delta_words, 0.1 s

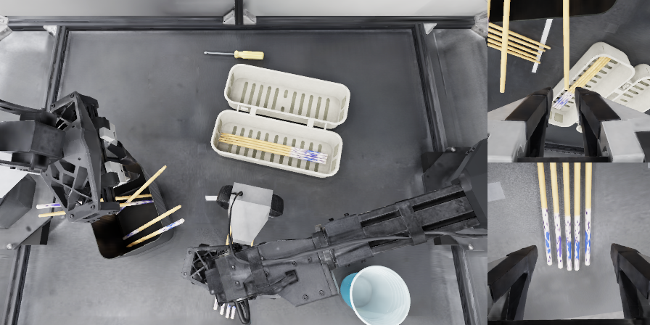R -7 596 -13, -1 100 0, 98 1 -18, 56. L -162 461 127, 33 94 9, -31 2 95, 16. Camera 691, 0 96 28, 100 0 0

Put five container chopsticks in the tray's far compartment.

R left 24 down 29 near 8 tipaway 0 open 1 L right 3 down 8 away 3 tipaway 1 tipleft 1 open 1
